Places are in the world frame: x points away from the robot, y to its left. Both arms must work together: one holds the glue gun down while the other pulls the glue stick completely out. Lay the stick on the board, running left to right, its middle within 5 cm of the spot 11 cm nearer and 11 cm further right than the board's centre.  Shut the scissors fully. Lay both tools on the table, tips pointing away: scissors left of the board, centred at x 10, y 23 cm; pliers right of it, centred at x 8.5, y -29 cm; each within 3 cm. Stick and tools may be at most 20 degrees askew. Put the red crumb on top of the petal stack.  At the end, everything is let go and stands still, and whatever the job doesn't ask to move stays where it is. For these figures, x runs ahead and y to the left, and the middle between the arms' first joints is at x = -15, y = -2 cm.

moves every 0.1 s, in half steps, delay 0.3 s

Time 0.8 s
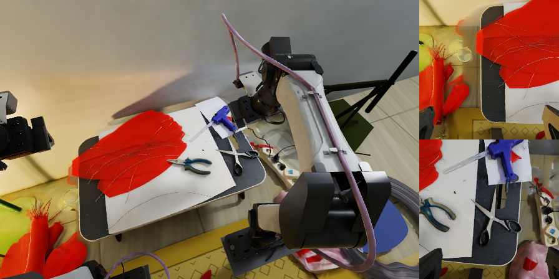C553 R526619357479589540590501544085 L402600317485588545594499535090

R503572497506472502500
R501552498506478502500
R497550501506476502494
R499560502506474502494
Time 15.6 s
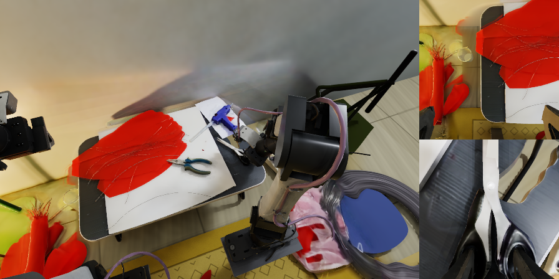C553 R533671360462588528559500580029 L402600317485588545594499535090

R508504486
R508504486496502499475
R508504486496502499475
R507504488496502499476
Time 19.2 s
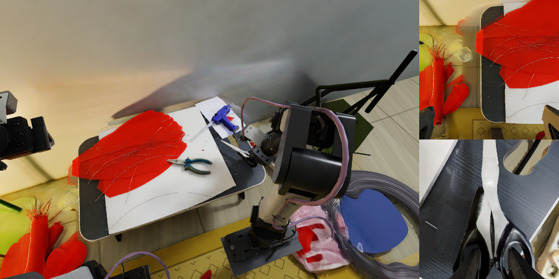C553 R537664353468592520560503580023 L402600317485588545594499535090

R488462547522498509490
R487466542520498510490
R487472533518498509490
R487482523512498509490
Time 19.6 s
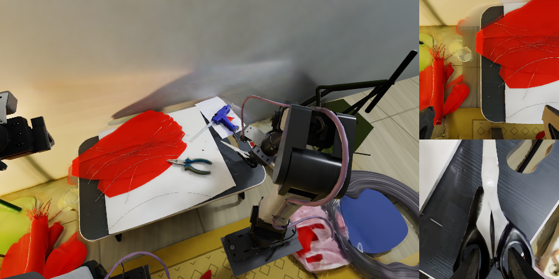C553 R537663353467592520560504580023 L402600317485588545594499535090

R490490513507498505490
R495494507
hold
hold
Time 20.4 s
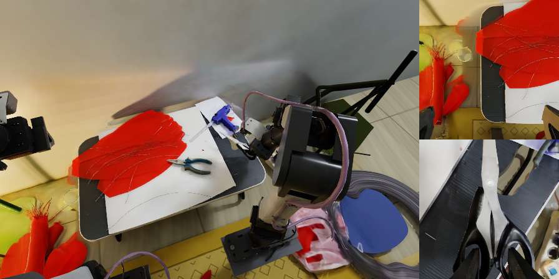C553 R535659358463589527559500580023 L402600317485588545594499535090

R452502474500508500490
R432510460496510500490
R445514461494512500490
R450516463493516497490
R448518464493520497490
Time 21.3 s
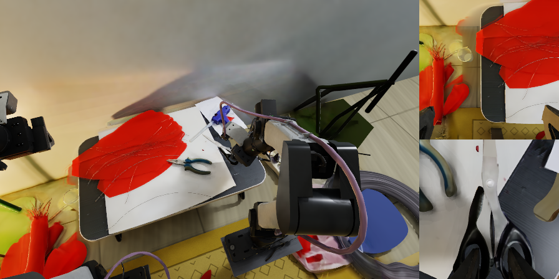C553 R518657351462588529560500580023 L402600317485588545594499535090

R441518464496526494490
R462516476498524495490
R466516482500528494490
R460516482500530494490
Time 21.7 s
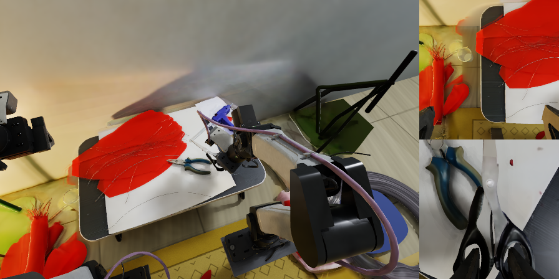C553 R507657345463588528563502578023 L402600317485588545594499535090

R442514473500526494490
R463512485502526494490
R464512492504530495490
R456510491505530493490
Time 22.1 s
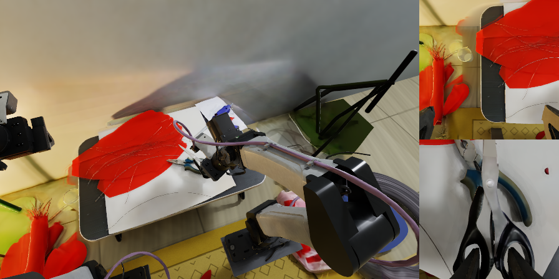C553 R496658338465589528566503575023 L402600317485588545594499535090

R437508486507528494490
R451500498508526497490
R450494506511530500490
R444494501513530501490
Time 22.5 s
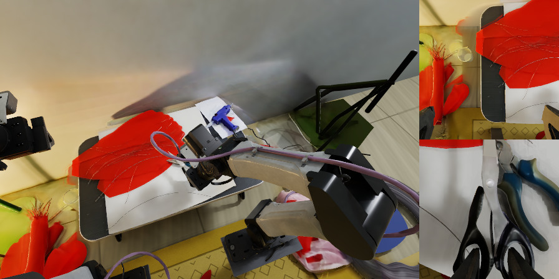C553 R487660331468591527570503572023 L402600317485588545594499535090

R429498493512528498490
R446498500511524500490
R447498503513526501490
R445498497513526501490
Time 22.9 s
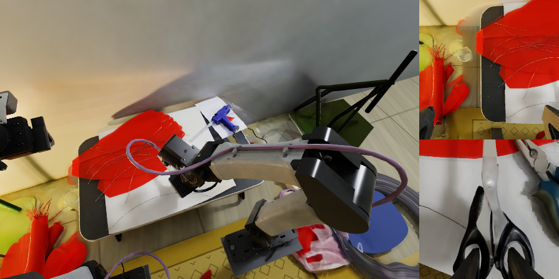C553 R477659326470591528574503567023 L402600317485588545594499535090

R427498488512524498490
R448500496512522498490
R453502499512524496490
R454504492513524494490
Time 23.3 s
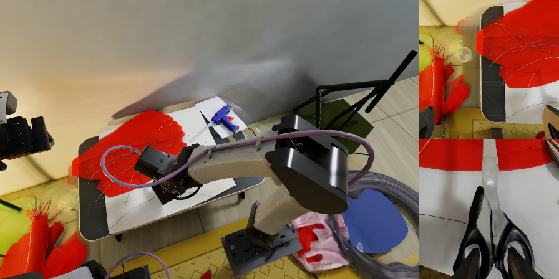C553 R466659322472591530578504563023 L402600317485588545594499535090

R439506484511522494490
R455506493511520494490
R458506496513520494490
R457508494514522493490
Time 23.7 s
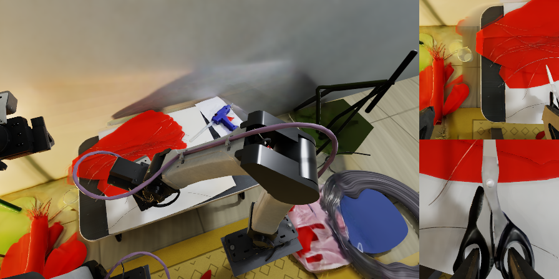C553 R455658317473591532582504558023 L402600317485588545594499535090

R441510485514520493490
R458510492514518493490
R462510493514518493490
R459510494514520491490
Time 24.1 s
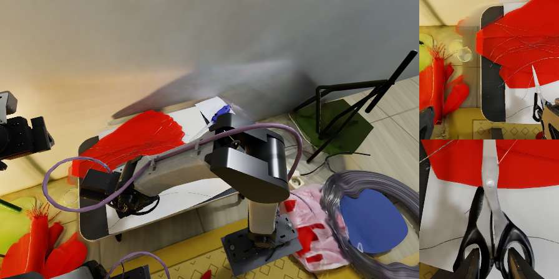C553 R444658312474591533585505553023 L402600317485588545594499535090

R445512487514520491490
R460514493514516491490
R466516493514516491490
R464516492515518489490
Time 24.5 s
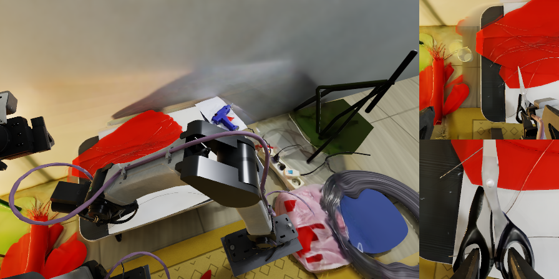C553 R433657307476591534588505548023 L402600317485588545594499535090

R447516487515520489490
R464518492515516489490
R478530496514514486490
R488538502513514484490
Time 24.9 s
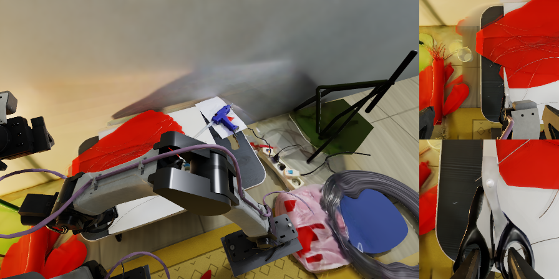C553 R421657302477591534590506543023 L402600317485588545594499535090

R483540504514514486490
R493550506510510487490
R507552509507506483490
R511550511504504484490
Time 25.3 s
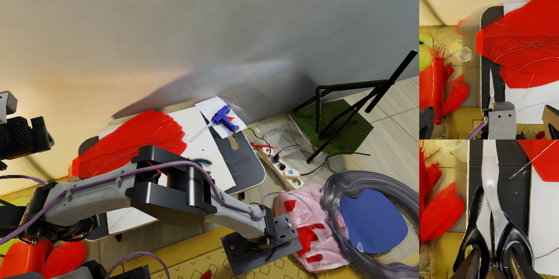C553 R412658298479592534592507538023 L402600317485588545594499535090

R506546511503504486490
R509540510504504489490
R511538511506504490490
R514540514506502490490
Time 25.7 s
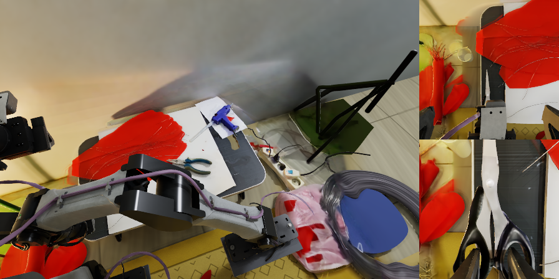C553 R410663297483593533593504536023 L402600317485588545594499535090

R513542516506502490490
R513546516508502490490
R512550518508502490490
R513546520510502491490
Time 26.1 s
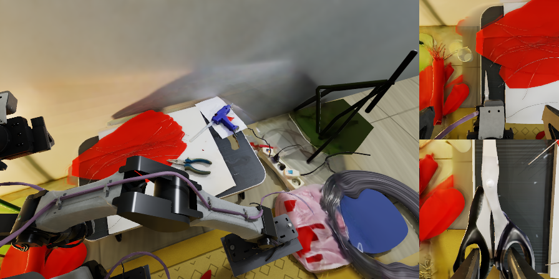C553 R410664296484594531593504536023 L402600317485588545594499535090

R516544519511502489490
R518542520511502489490
R518540520511502489490
R517540522511502489490
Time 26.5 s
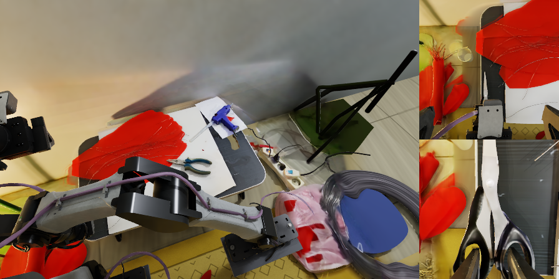C553 R409666295483594530593505536022 L402600317485588545594499535090

R520540521511502489490
R518534520511502489490
R512520520509502493490
R503504514507502499490
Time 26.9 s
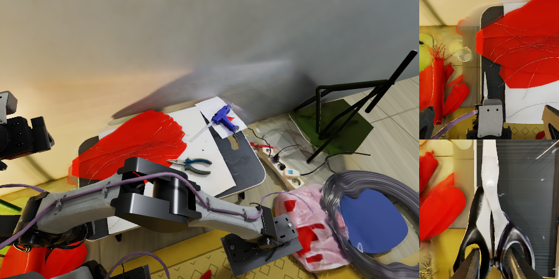C553 R410667295484594530593504536022 L402600317485588545594499535090

R503500508
R503500503
hold
hold
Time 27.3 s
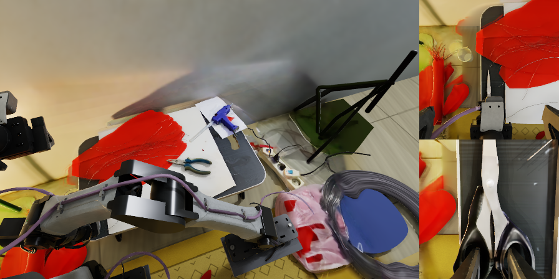C553 R411671297487593533593500536022 L402600317485588545594499535090

hold
hold
R501498498498500499514
hold
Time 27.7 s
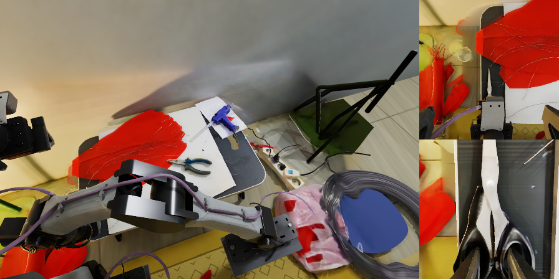C553 R411671298487593534594500535022 L402600317485588545594499535090

hold
R501498498498500499490
R501498498498500499490
R501498498498500499494
hold
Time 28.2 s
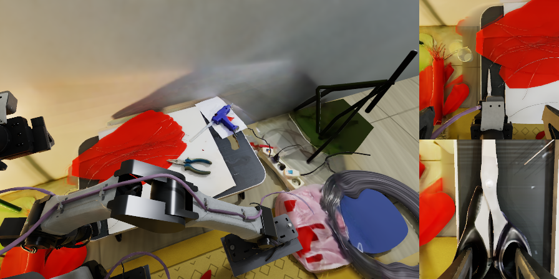C553 R411671298487593535594499535033 L402600317485588545594499535090

hold
hold
R497498497
R496498499
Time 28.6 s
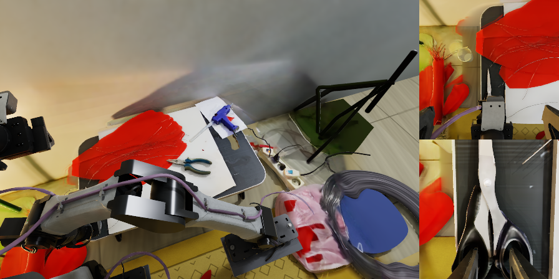C553 R412671298488593535594499535025 L402600317485588545594499535090

R496498499
R496498499
R496498499
R496498499
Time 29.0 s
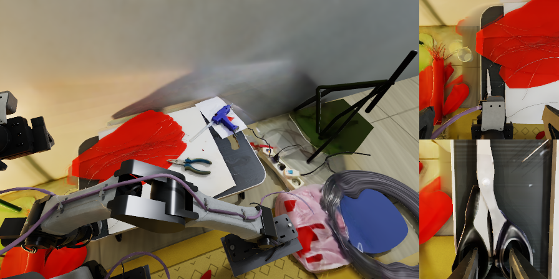C553 R412671298488593534593499535025 L402600317485588545594499535090

R496498499
hold
hold
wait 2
R500492500
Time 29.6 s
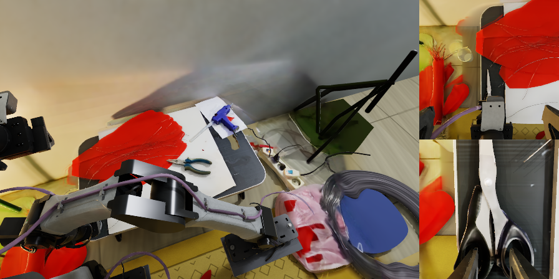C553 R412671298488593534593499535025 L402600317485588545594499535090

R497482501
R497472501
R500464500
R506446500
R510426502
R522416511499496497500
R535414520499490497500
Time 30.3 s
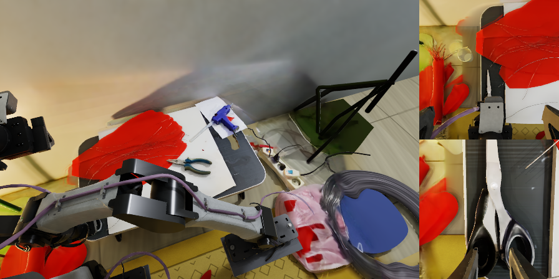C553 R411667298487593534594500535025 L402600317485588545594499535090

R559432536496480494500
R573450549494472493500
R574468551492468493500
R564480549493464497500
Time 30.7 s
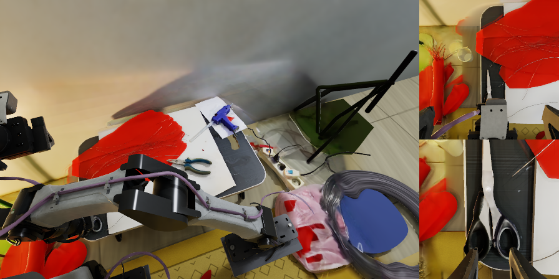C553 R413660299489594533593498537025 L402600317485588545594499535090

R558486545492460499500
R556488542491458501500
R535484531491464505500
R535484531491464505508
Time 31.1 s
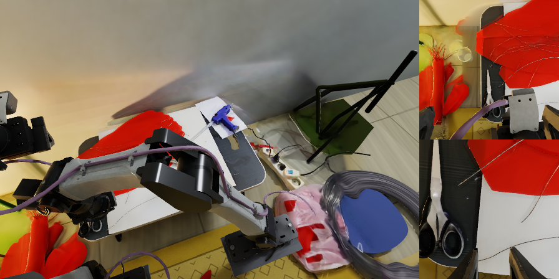C553 R427657309493596528588492547025 L402600317485588545594499535090

R540486533492462503508
R557490540491460501500
R545486533495468502500
R543486532495466502508
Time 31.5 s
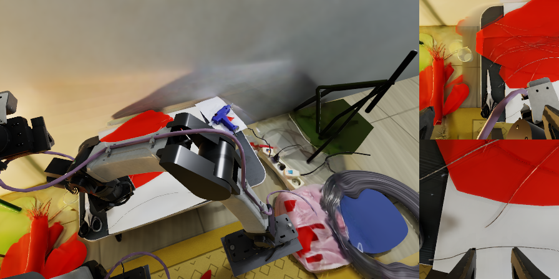C553 R436657316492597522580492560030 L402600317485588545594499535090

R547490534493462501508
R560494539492458499500
R549492533493466501500
R548490532495464502508
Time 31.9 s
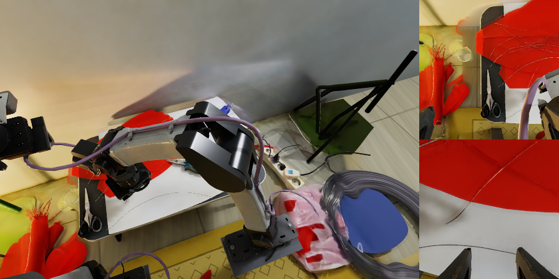C553 R445658323493598517571493570038 L402600317485588545594499535090

R550492531493462501508
R562494538492458499505
R550494531494466500500
R553494528494464500508
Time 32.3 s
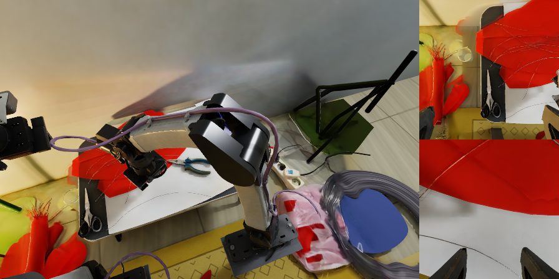C553 R455659330495599512561493579046 L402600317485588545594499535090

R559496526492460499508
R570496530491458496505
R559494526493466497500
R551494518492466499508
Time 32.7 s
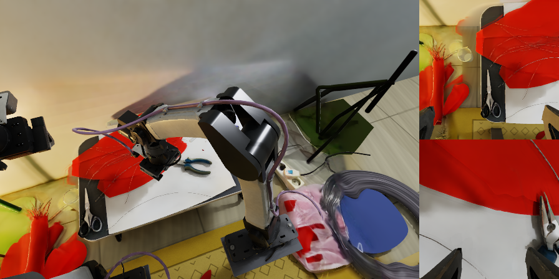C553 R464659338496600509550495587054 L402600317485588545594499535090

R543496511492466499508
R542496508492468499500
R540498507494474500500
R533498503494478500500
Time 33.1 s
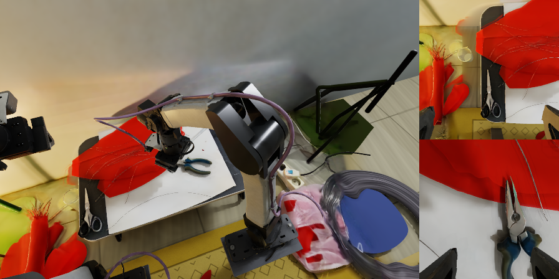C553 R473660345498600505538496592062 L402600317485588545594499535090

R526498495494480500500
R522498494494484500508
R520498493494486500508
R519498495494488500505
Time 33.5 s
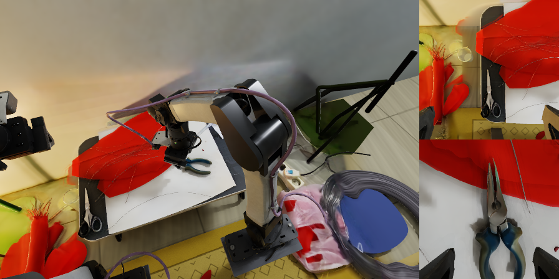C553 R478660349500600504529497596064 L402600317485588545594499535090

R519500495494488500500
R519500497494488500500
R513500494495490502500
R508500490495492502500
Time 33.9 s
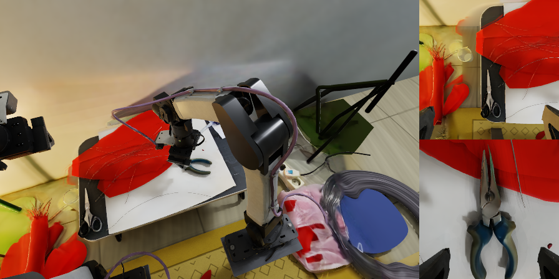C553 R481660351501600502524497597072 L402600317485588545594499535090

R504500489495494502500
R503500488495494502500
R503500488495496502500
R503500488495496502500
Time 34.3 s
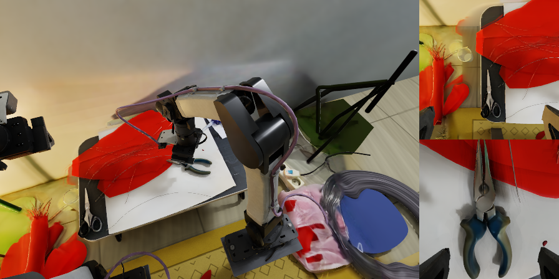C553 R482660352501600502522498598073 L402600317485588545594499535090

R503500488
R504500489
R504500491
R502498494
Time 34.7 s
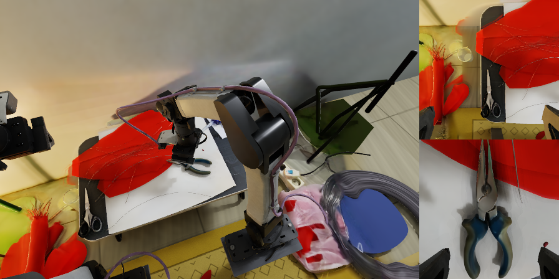C553 R482660351500600501520499598073 L402600317485588545594499535090

R500494500
R499494502
R499494502
R499496502
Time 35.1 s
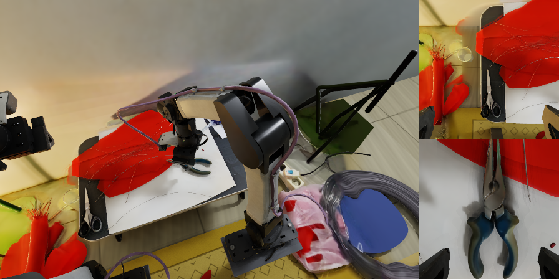C553 R483661350501600499519501598073 L402600317485588545594499535090

hold
hold
hold
R504514501
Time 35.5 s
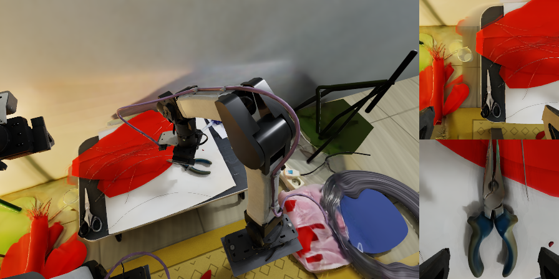C553 R483660350500600500519500598073 L402600317485588545594499535090

R506526500
R507540499
R503546503502498501500
R499542508
R495536513
R493534512
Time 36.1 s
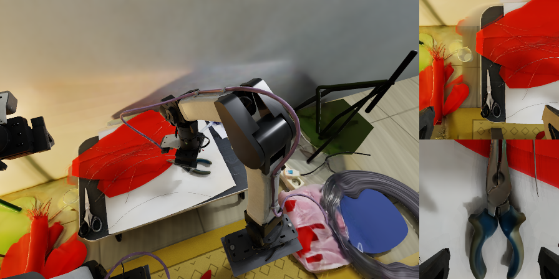C553 R485663348501600498520502598073 L402600317485588545594499535090

R494536509
R496532505
R499528504
R499522504501498498484
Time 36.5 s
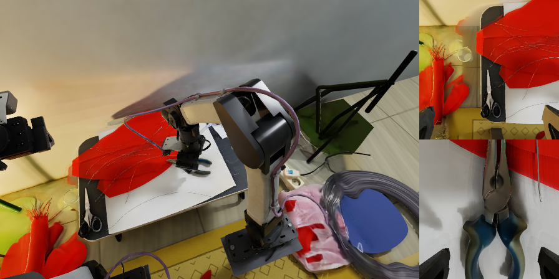C553 R485666349500600500519500598073 L402600317485588545594499535090

R497520503499498497484
R499520502499498497491
R499518504
R499516504
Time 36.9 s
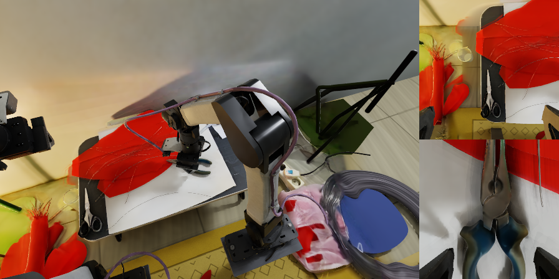C553 R485667349499600500519500598061 L402600317485588545594499535090

R499510502
R499504502500500500483
R500500500500500500483
R500500500500500500491
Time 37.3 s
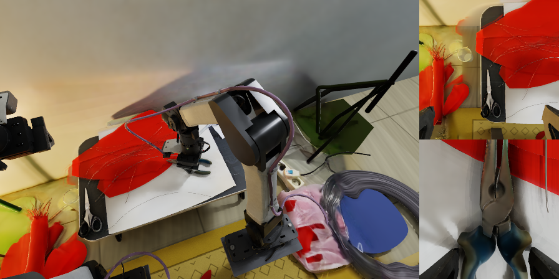C553 R485669349500600499518501598057 L402600317485588545594499535090

R500500500500500500492
R500500500500500500492
hold
hold
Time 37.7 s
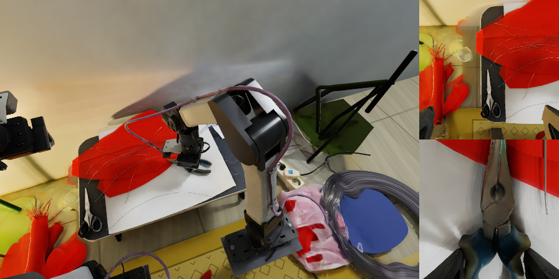C553 R484670350500600500518500598049 L402600317485588545594499535090

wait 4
R500494500
R500488500
R500476500
R500464500
R500444500
R497428503
R496434505
R497446503505500504460
R500460500
R500468500
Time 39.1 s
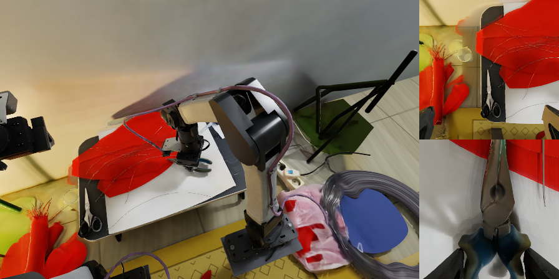C553 R485666349502600498518502598049 L402600317485588545594499535090

R497468503
R496468505
R495472507505500504490
R495480507
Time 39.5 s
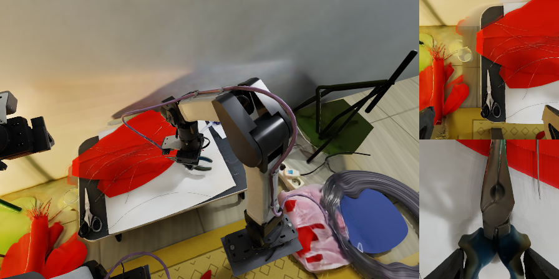C553 R485664349502600498518502598049 L402600317485588545594499535090

R497492503
hold
hold
hold
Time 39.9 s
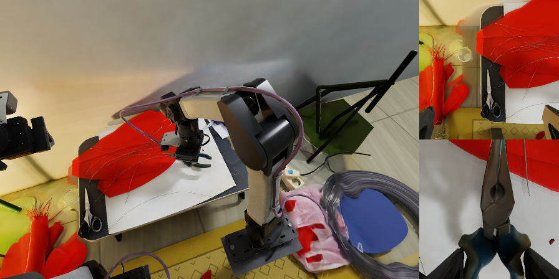C553 R484660350500600500518500598049 L402600317485588545594499535090

hold
R506502500500506500490
R515502500500510500490
R532502500500522500490
R549504496500532500490
R566506492500544500490
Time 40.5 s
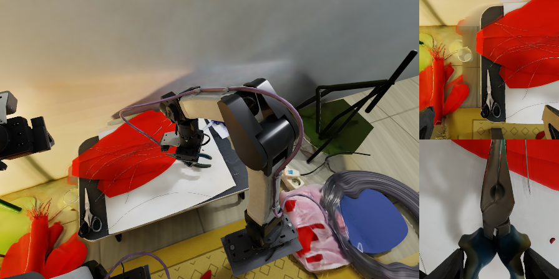C553 R485660350500600500518500598049 L402600317485588545594499535090

R572508492500550500490
R574510493500554500490
R573510495500554500490
R571512494500554500490
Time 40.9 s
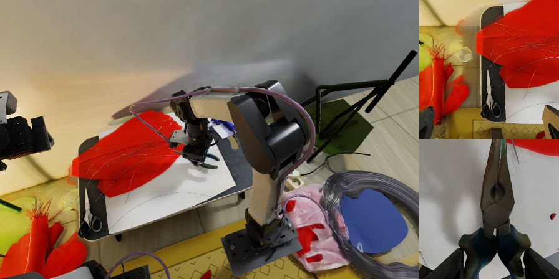C553 R492659349500600499533500594049 L402600317485588545594499535090

R571512494500554500490
R571512494502554501490
R572512492500554500490
R572512492500554500490
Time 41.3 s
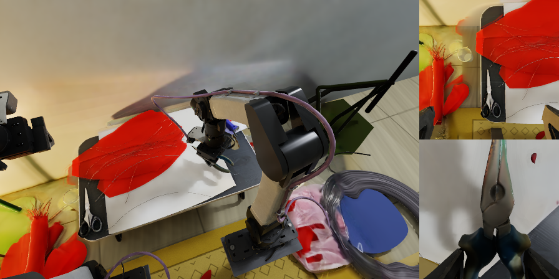C553 R505659349500600499557500582049 L402600317485588545594499535090

R570512491500554500490
R568516491500554500490
R564516491500554500490
R550522494500548500490
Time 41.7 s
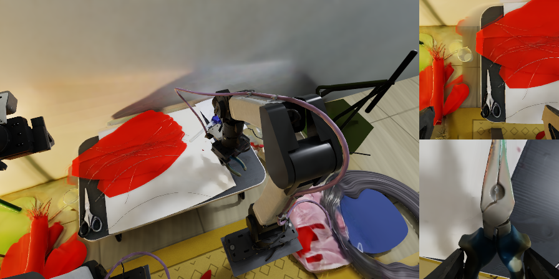C553 R517660349500600500578500563049 L402600317485588545594499535090

R539524494500542500490
R526534493500526500490
R519538495500516500490
R514540497500508500490
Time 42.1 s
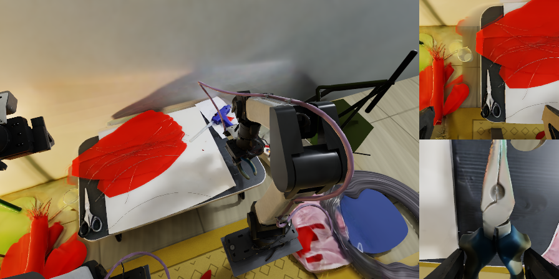C553 R527661348500600499591500541049 L402600317485588545594499535090

R512538498
R509532499
R506534496
R502534494
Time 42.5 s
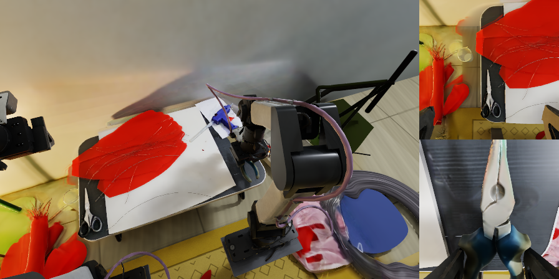C553 R530664348500600501594500533049 L402600317485588545594499535090

R504536491
R504536491
R504536491
R503532493
